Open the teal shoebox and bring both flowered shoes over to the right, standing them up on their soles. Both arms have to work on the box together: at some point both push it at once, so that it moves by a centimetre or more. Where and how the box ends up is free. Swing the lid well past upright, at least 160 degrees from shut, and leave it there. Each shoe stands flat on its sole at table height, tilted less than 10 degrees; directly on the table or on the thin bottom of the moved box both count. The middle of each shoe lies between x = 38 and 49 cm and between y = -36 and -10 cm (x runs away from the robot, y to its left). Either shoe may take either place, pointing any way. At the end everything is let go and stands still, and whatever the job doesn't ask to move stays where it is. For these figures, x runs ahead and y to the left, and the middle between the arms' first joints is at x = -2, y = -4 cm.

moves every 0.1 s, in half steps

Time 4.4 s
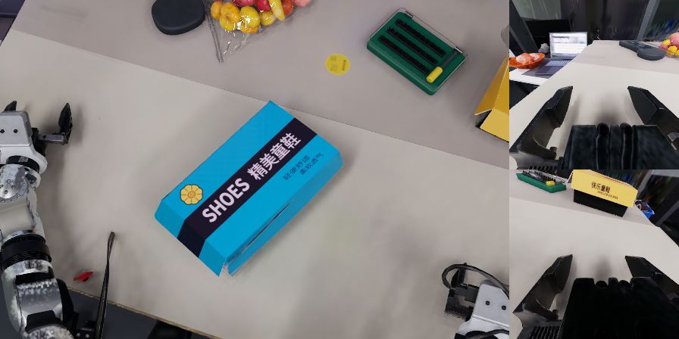C568 R593713299542536584591476465083e546702224 L411711369502520598600502498083e428691282

R466496501502494504500 L523498478498516501489
R431494500501490508500 L547496455496530502489
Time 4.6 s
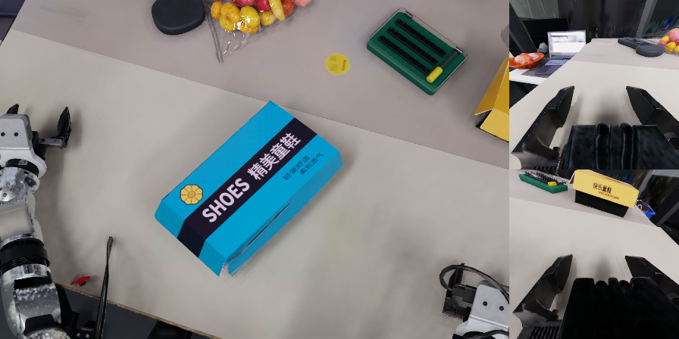C568 R590713299540536584591477466083e545703224 L412712366506522597600504493076e427692279

R406490502502486510500 L567486442496542500484
R399488502502486510500 L575474446498544496489
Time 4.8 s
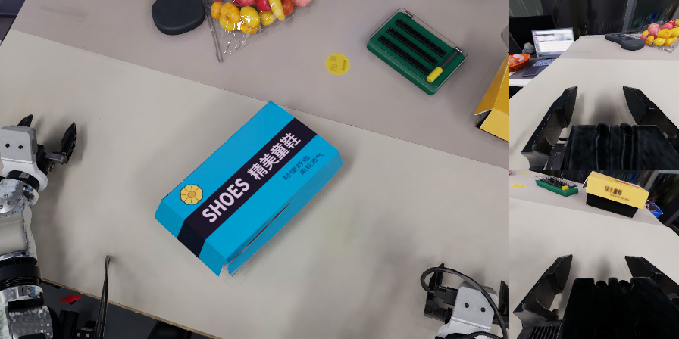C568 R582712299536537586593480470083e543704222 L418712361518525595598505480066e424695273

R399488502502484510500 L573474445498544496484
R399490502500484511500 L569480442498542496488
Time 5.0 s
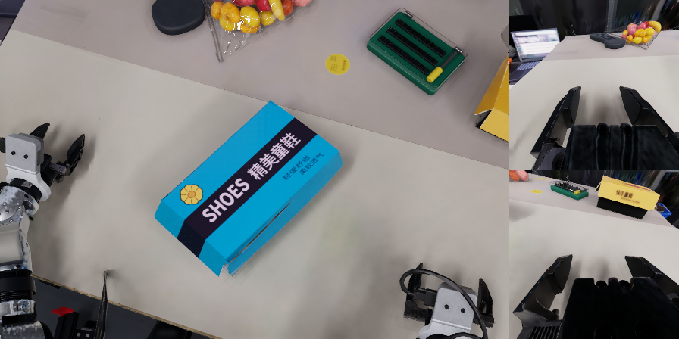C568 R573711299531537588595483474083e540706221 L425711356531526591594504467055e422695268

R398490503500484511500 L567480441497542497483
R397492501500486511500 L564480440497542497489
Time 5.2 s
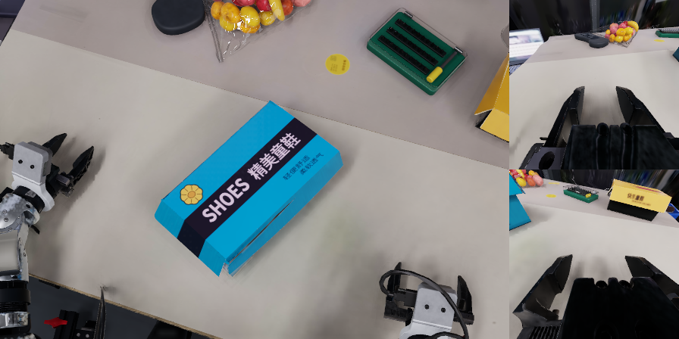C568 R565710299526537589596486478083e538707221 L431710350543527586589504454045e420695265

R398494498500484511500 L561482438497542497484
R398496498498484512500 L561480438497542499489
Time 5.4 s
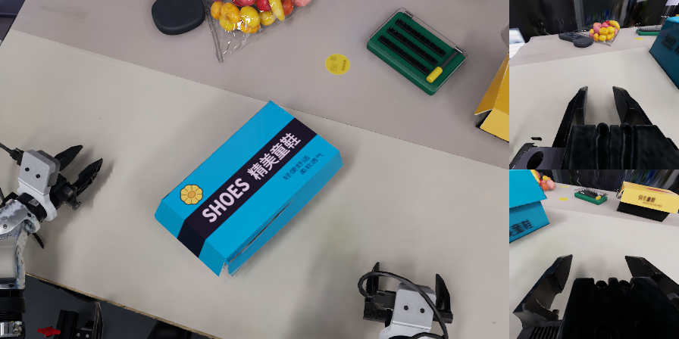C568 R556709299521537590598489482083e535708221 L437710345554529579582503443035e418695262

R396496499498484512500 L559482437497540499484
R393498498498484512500 L561484437496540500489
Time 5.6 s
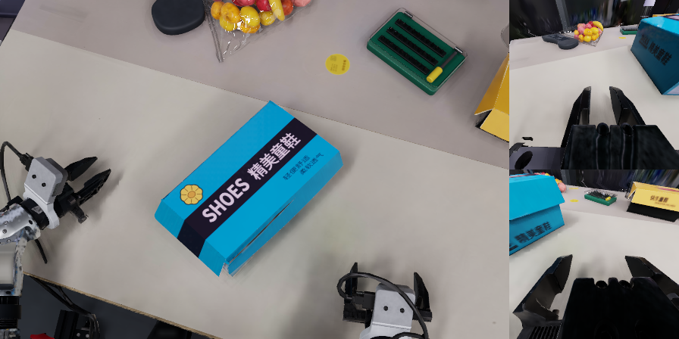C568 R548708300516537591599492486083e533709222 L442708339564530571574502433025e417694260

R393496498500484511500 L561486437496542500483
R392498499498482512500 L562486436496542500488
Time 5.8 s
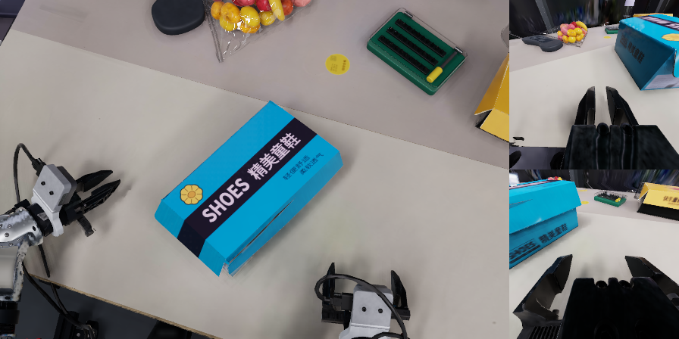C568 R539707300511537592599495490083e530710223 L448707334572531562564502423014e416693259

R402498499497484510500 L554490441496538500483
R412500497497486510500 L547492446496534500489
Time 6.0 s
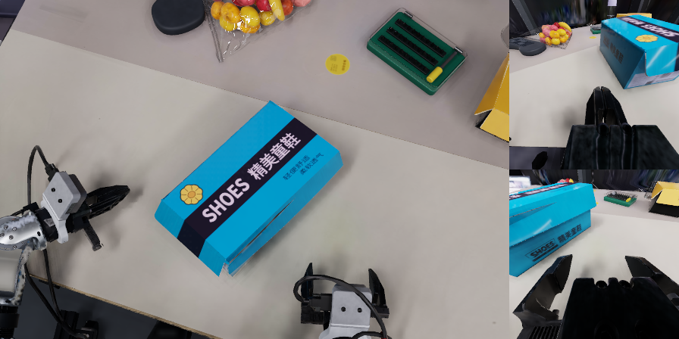C568 R532707300507538592600498494083e527711224 L453707329579532552555501416001e415692258

R434500497499488507500 L532494461496524500500
R447496498500490504500 L521496472496516500500
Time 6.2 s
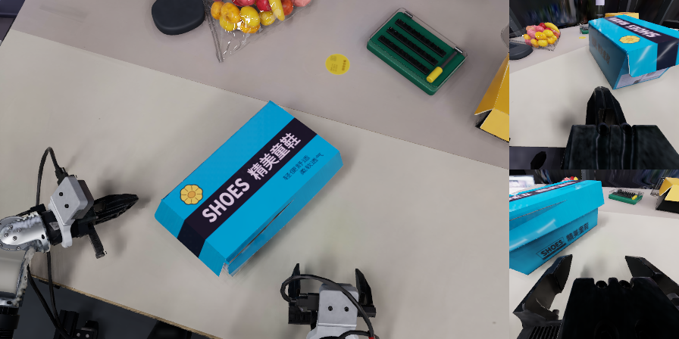C568 R528707300505539592600499495083e526711225 L457706325583532545548501412000e415692258

R462494498502492504500 L507496486497506499500
R473494498502494504500 L500498494
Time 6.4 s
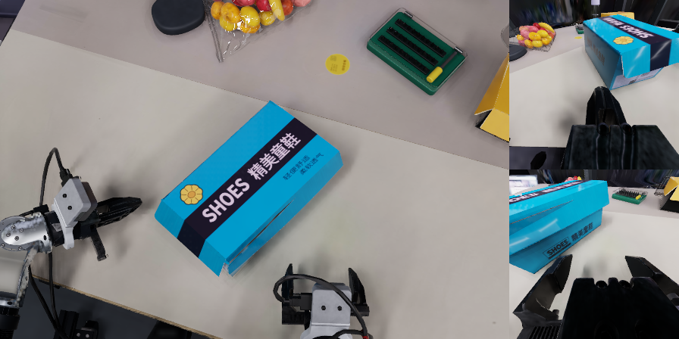C568 R526707300503539592600499497083e527711225 L458706324584533543546501411000e414691258

R484494498503494503500 L495498498
R486494497 L494500500
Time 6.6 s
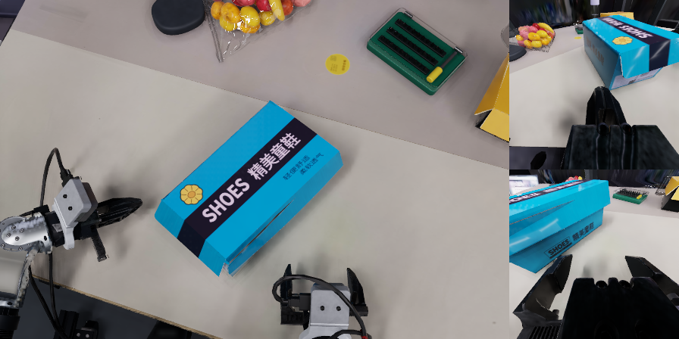C568 R525707300503539592600499497083e527711225 L458706324584533543545501411000e414691258

R488494498 L494500500
R488496498 L494498500
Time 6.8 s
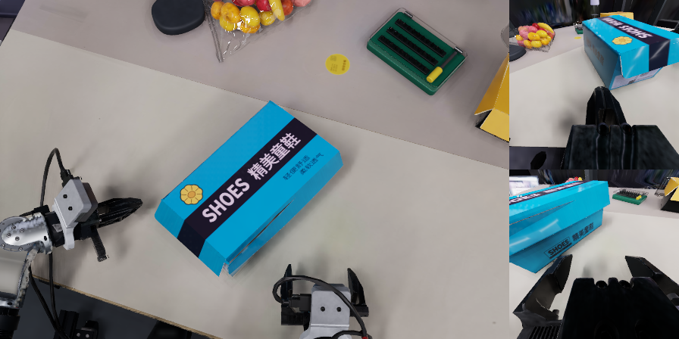C568 R525707299503539592600500497083e527711224 L458706324584533543545500411000e414691257

R490496497 L494498500
R493496499 L494498502
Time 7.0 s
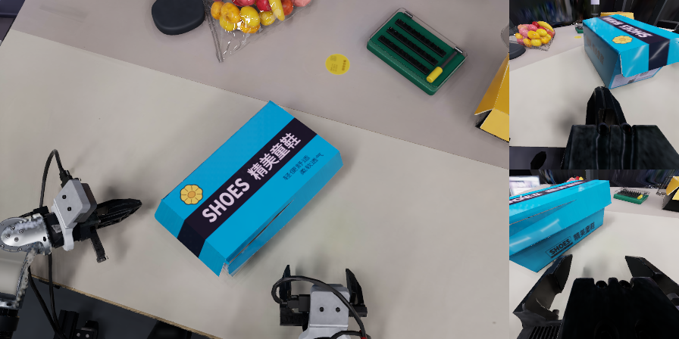C568 R525707299502539592600500498083e527711224 L457706324584533543546500411000e414691257

R496494500 L496498502
R497494499
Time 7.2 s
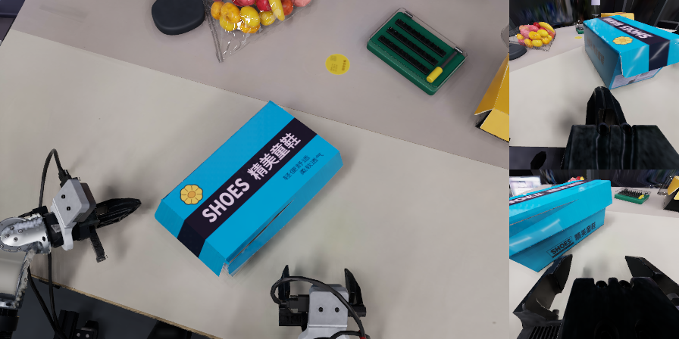C568 R524707299502539592600500498083e527711224 L457706324584533543546500411000e414691257

R497494499
R498494501
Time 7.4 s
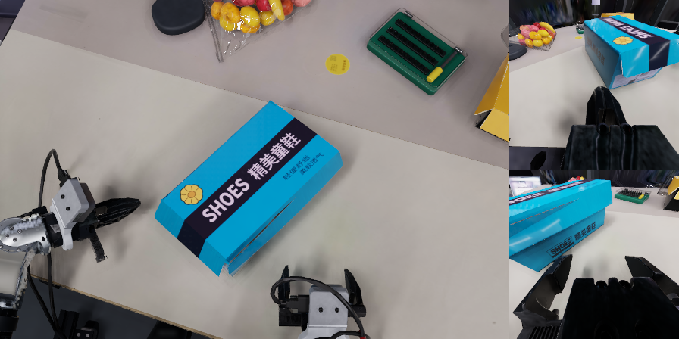C568 R524707299502539592600500498083e527711224 L457706324584532544546500411000e414691257

R500494500
R500494500
R500494500
R500494500
R498494501
R500494500
R499496498
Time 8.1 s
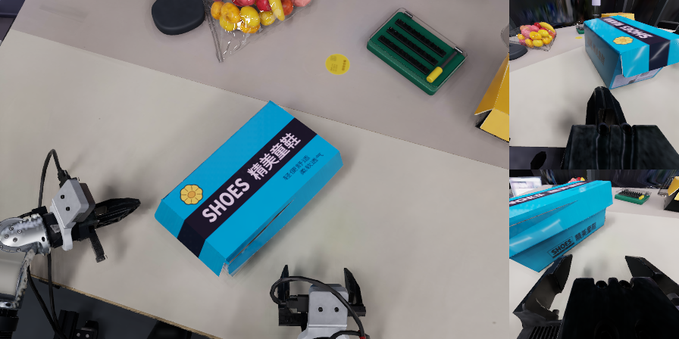C568 R524707299501538592600500498083e527711224 L457706324584532544546500411000e414691257

R499494498
R489504522 L529510518
R481514544 L560520536
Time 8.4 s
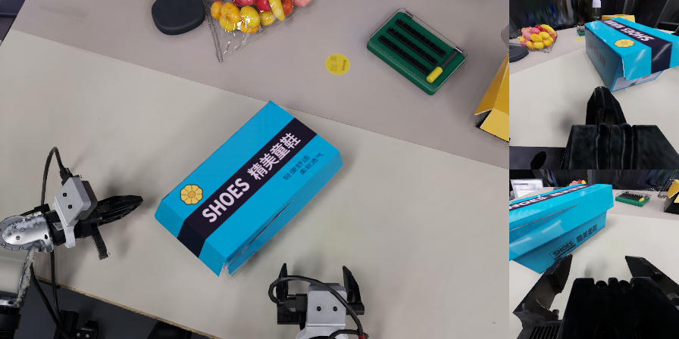C568 R522705301500535594600500500083e527711225 L460705326584530544546501411000e416692259

R478530557 L579534541
R487560557485504500500 L579542535495500504500
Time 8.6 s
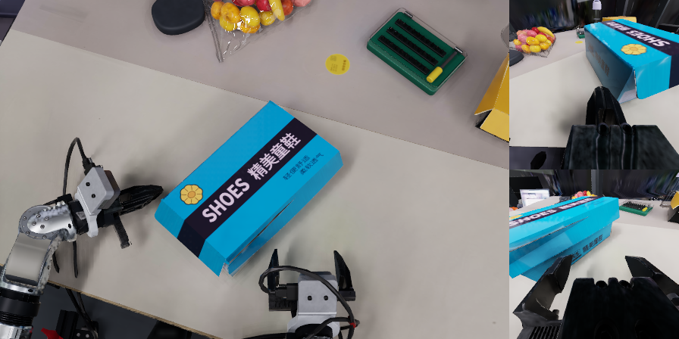C568 R520704306499531595600501501083e526711228 L467707330584530545547500412000e419694264

R490562545482504499500 L562538516493500505500
R495558535482504499500 L550530501495500504500
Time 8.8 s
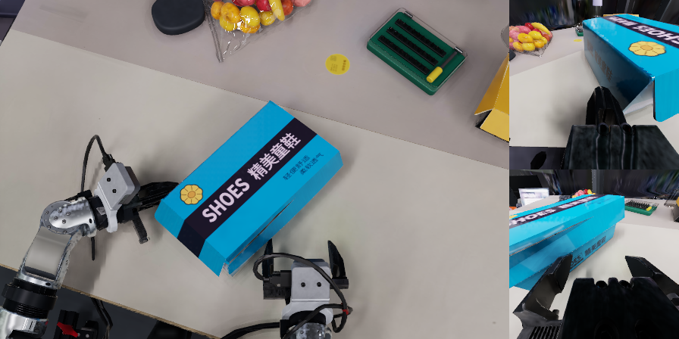C568 R518705309499532595600501501083e526710231 L472710332584531545547499412000e421696266

R490552528484504498500 L537518485
R483546528485502500500 L539506478
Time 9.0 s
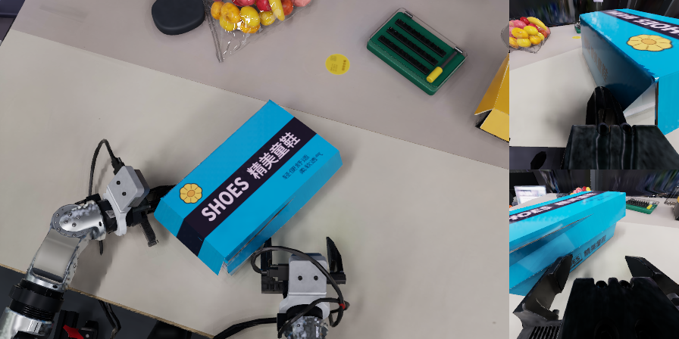C568 R518706311501533594600500499083e525710232 L474712331583532546549499413000e422697266

R502542538487492499500 L536500483502496504500
R523542547487480499500 L541502490499488503500
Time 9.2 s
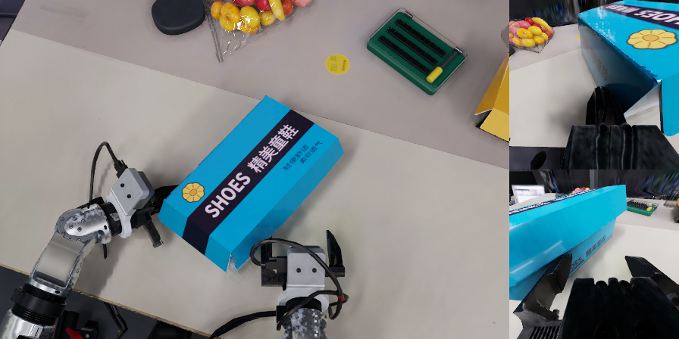C568 R519706315500532595600498501083e527709234 L475712332580533551554500416000e423698265

R531542550486470502500 L551500492500486500500
R536544550484470504500 L553500492499484498500
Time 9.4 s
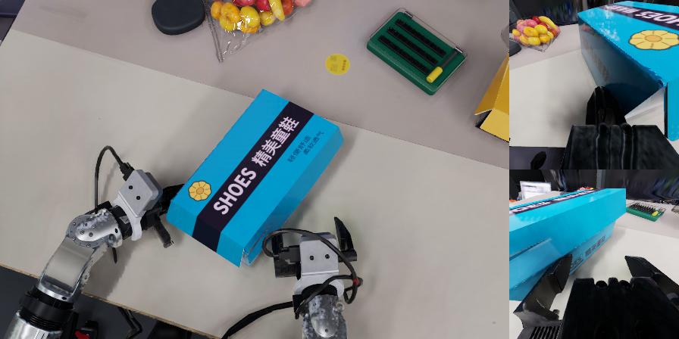C568 R522706319492533594599496510083e533707237 L477712333575533557561500420000e425700264

R536542550485470506500 L555498493499484498500
R536540552486472508500 L555496493499484498500
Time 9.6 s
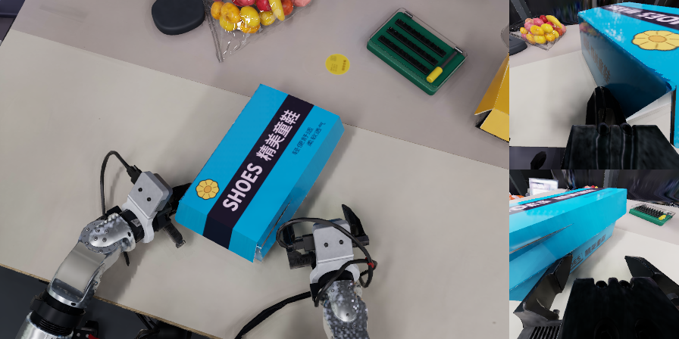C568 R525707322486534593598495516083e537705239 L479712333571533562566500425000e426701264

R538538551486472508500 L558496494500486500500
R540536551487472510500 L562494492500486500500
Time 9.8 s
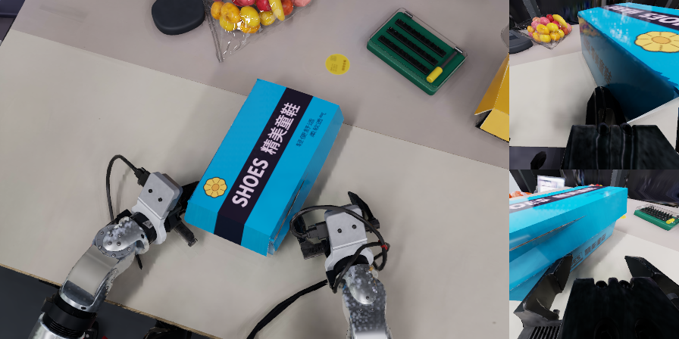C568 R528708328476535590596495528083e542701243 L482712334564534569573500432000e431704264

R536534546489476509500 L562494492502490499500
R534530540489478509500 L558494489501492497500
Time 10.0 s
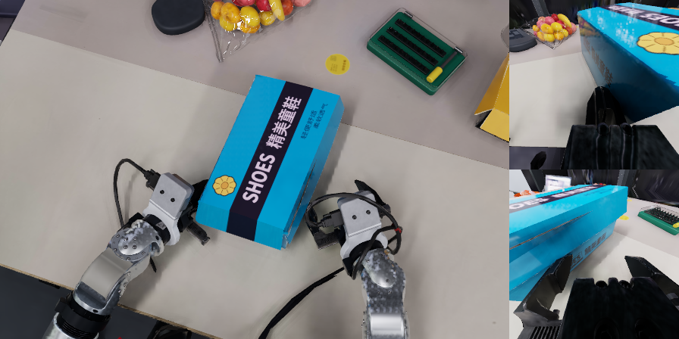C568 R531708332469536588594496535083e544697246 L485712335559534574578500438000e434705265

R527530528490484506500 L551496488501498497500
R523530519490490506500 L548494485499504498500
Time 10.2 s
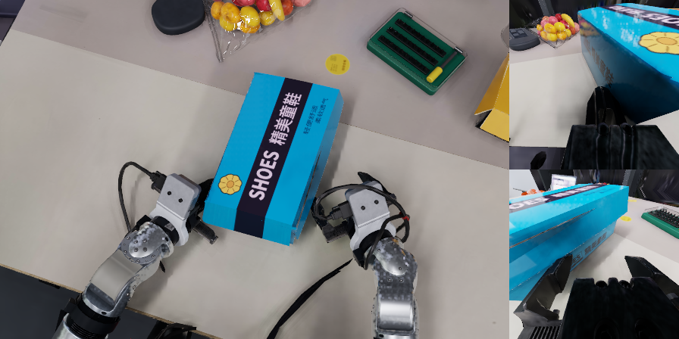C568 R533708334464536586591496540083e545694249 L486713336555534576581501441000e437706265

R515528509490496506500 L541494483501508497500
R512526504490500506500 L538494482501512497500
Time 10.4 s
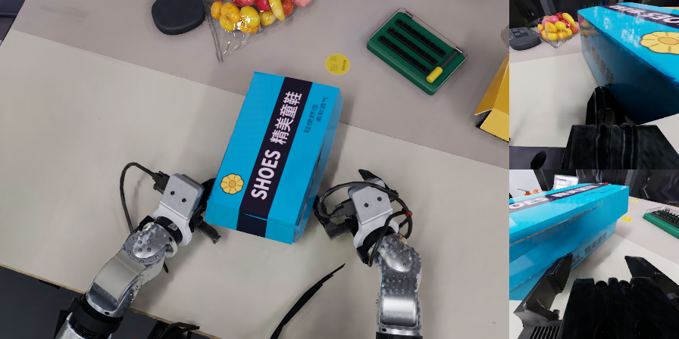C568 R533709335462536585591497542083e545694250 L487713336554534577582501442000e437706265

R510524503491502504500 L536492483500512496500
R509524501491502504500 L536492481500514496500
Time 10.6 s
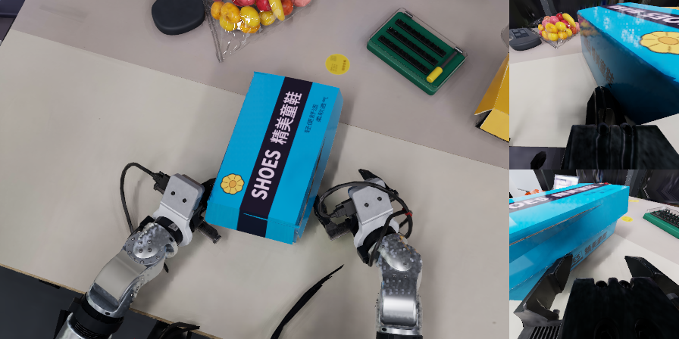C568 R533709335462536585591496542083e545694250 L487713336554534577582501443000e437706265

R509524501491502504500 L536492481500514496500
R509524501491504506500 L536492481500514496500
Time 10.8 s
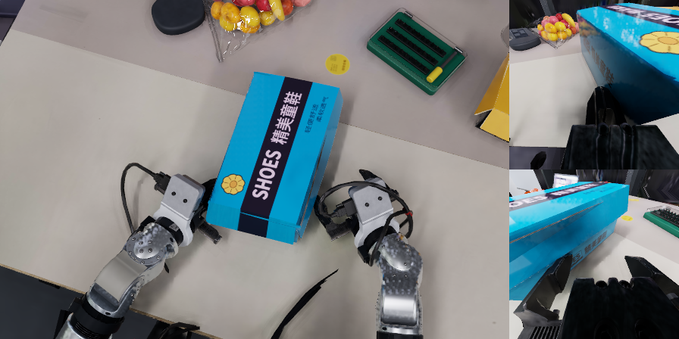C568 R533709335462537585591497542083e545693250 L487713336554534577582501442000e437706265

R507520501491502506500 L533492485500512496500
R504514500495502504500 L529492486500512496500
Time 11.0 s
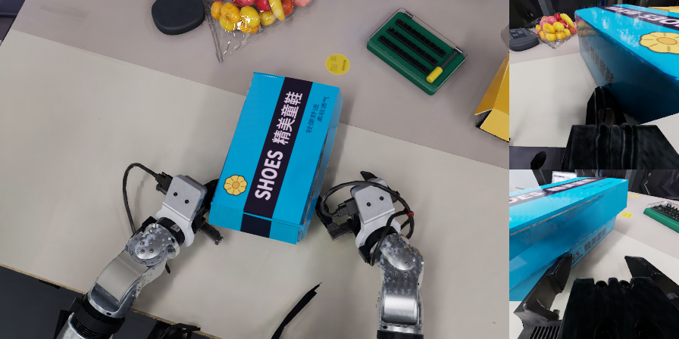C568 R534711335462538585591498541083e545693250 L488713335555534576581501441000e438706265

R502510499 L525494488501510497500
R498506501 L521494489501510497500
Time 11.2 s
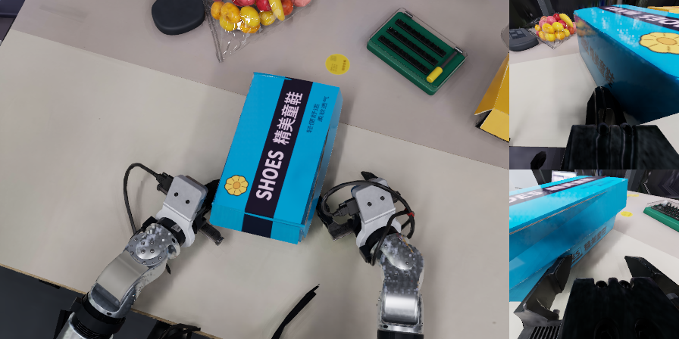C568 R534711335463538585591499541083e545693250 L488713335555534576581502441000e438706265

R497506499 L521492489500510496500
R497506499 L521492489500508496500
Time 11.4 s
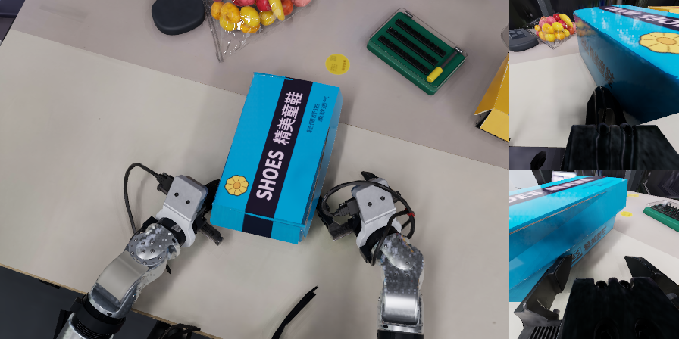C568 R535711335463538585591499541083e545693251 L488713335555534576581502441000e438707265

R497506499 L521494489500508496500
R497506499 L521494489500508496500
R497506499 L521492489500508496500
R497506499 L521492489500510496500
R497506499 L521494489500510496500
R497506499 L521494489500508496500
R497506499 L521494489500508496500
R498506501497486503500 L505494491500506496500
R498506501497474503500 L491494493500504496500
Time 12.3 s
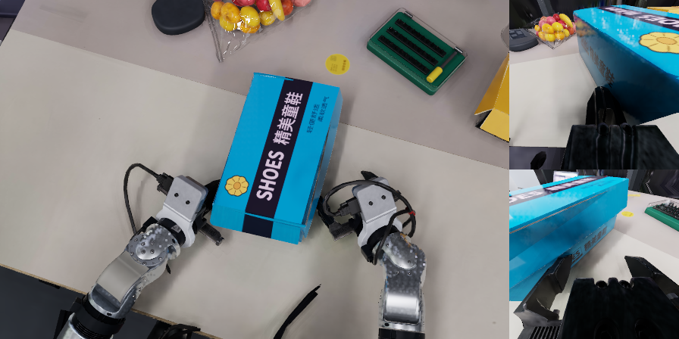C568 R534711335459538583589499545083e545692252 L488713335556534576580501441000e437706265

R498482505499474503500 L450486488500500496500
R502460506503484503500 L409478489501494497500
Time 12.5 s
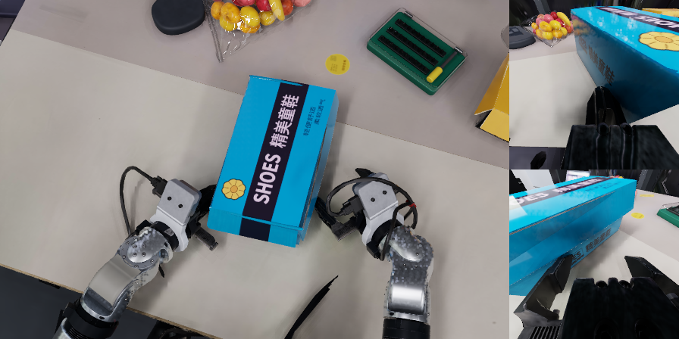C568 R532709335450538578584501554083e546689254 L485713332558534574579498438000e434706262

R507436506506492504500 L377470500502490499500
R519428505507498506500 L363466514503488503500
